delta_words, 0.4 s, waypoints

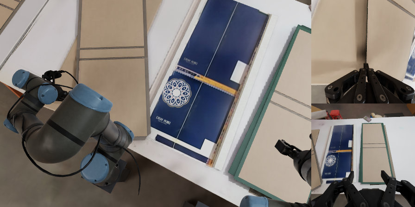R 456 846 100, 21 88 43, 89 1 -45, 87. L -410 1225 388, 42 91 2, 91 -42 4, 3. Camera 1266, 0 96 29, 100 0 0

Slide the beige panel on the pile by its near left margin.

L left 47 down 1 away 47 cw 6 close 3
